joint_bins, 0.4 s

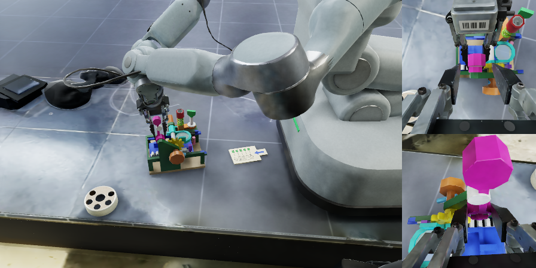R joints -2 72 -70 45 42 8 -54, 494 42 150, -15 68 -71, 98 17 -5, 30. L joints -5 -48 61 -84 -38 32 43, 498 58 253, 5 -50 -87, -99 -16 4, 42. Camera 368 863 873, -1 -76 -65, -100 2 0

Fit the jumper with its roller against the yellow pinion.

128 128 128 128 128 128 128 0 132 121 129 134 129 126 124 105
